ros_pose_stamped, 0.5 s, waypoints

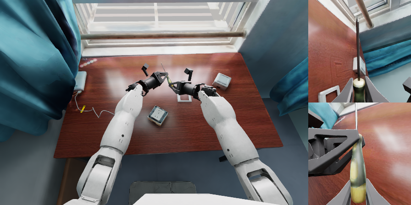R 650 -34 127, 53 75 -39, 46 -65 -61, 19. L 705 -2 146, 62 -77 -15, -22 -35 91, 15. Base. Head 0 61. Camera 158 61 824, 48 0 -88, 0 -100 0
right_pose: {position: {x: 0.6500, y: -0.0343, z: 0.1266}, orientation: {x: -0.829, y: -0.097, z: -0.369, w: 0.409}}
right_gripper: {position: 0.0186}
left_pose: {position: {x: 0.7052, y: -0.0022, z: 0.1455}, orientation: {x: 0.750, y: 0.105, z: 0.334, w: 0.560}}
left_gripper: {position: 0.0153}
base: {forward: 0.0000, left: 0.0000, turn_left: 0.000}
head: {pan: 0.000, tilt: 1.072}

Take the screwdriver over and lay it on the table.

right_pose: {position: {x: 0.6500, y: -0.0325, z: 0.1277}, orientation: {x: -0.830, y: -0.095, z: -0.367, w: 0.409}}
right_gripper: {position: 0.0456}
left_pose: {position: {x: 0.7054, y: -0.0022, z: 0.1465}, orientation: {x: 0.751, y: 0.103, z: 0.333, w: 0.561}}
left_gripper: {position: 0.0055}
base: {forward: -0.0001, left: 0.0000, turn_left: 0.000}
head: {pan: 0.000, tilt: 1.074}
